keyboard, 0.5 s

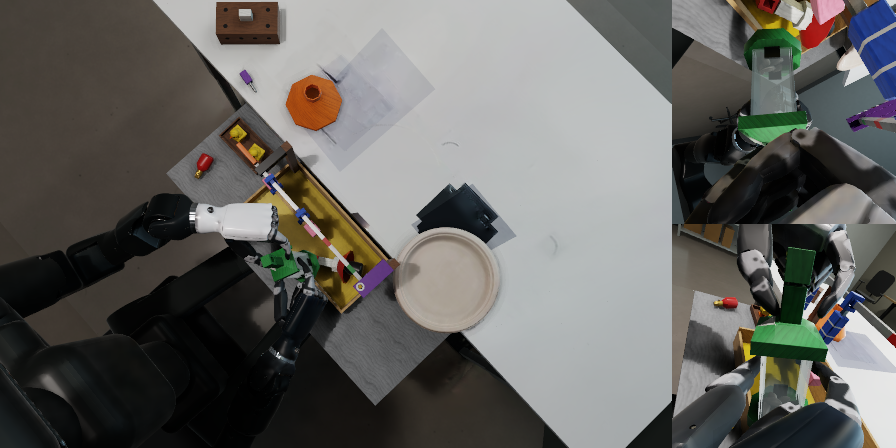R -93 1015 19, -31 19 93, 82 -45 36, 40, tips -14 80 179, -17 138 189, -23 87 125, -40 84 125, -57 84 116. L -106 970 26, 51 44 -74, 84 -41 34, 30, tips 21 95 170, 22 149 175, 26 104 118, 46 107 114, 62 108 107. Camera 1102, 0 100 10, 100 0 0

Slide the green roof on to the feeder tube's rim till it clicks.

R> a2 f1 w1 x40 L> a6 f3 s4 z5
